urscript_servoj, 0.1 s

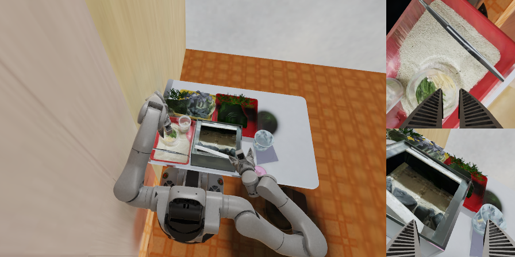R joints -139 -61 65 -167 114 -64 -56, 365 -271 255, 75 0 -66, 32 -87 36, 119. L joints -41 -14 -164 -84 -56 -44 -19, 516 213 115, 0 0 -100, -61 79 0, 29. Camera -177 -24 1373, 52 4 -85, 10 -99 2
servoj([-2.4244, -1.0733, 1.1298, -2.9099, 1.9822, -1.1112, -0.9703]) # right
rq_move(3) # right
servoj([-0.7211, -0.2400, -2.8662, -1.4610, -0.9730, -0.7666, -0.3364]) # left
rq_move(193) # left

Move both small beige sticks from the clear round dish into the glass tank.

servoj([-0.6854, -0.2401, -2.8632, -1.4095, -0.9452, -0.7924, -0.3309]) # left
rq_move(191) # left
